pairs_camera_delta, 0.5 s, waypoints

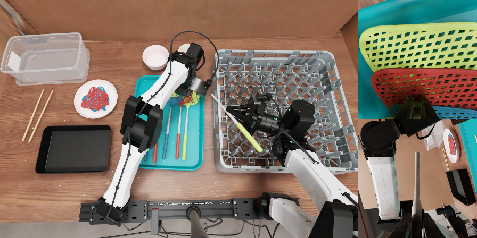R 157 -24 612, -93 -31 20, -2 59 80, 9. L 30 -130 857, 5 18 98, -30 94 -15, 9. Camera 793, -1 -33 -94

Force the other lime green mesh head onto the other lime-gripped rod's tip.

R: position x=+0 y=+0 z=+0 rotation rx=+0.0 ry=-0.1 rz=-0.1 grip=-9 | L: position x=+0 y=-17 z=-38 rotation rx=+0.7 ry=+0.2 rz=-0.3 grip=-9
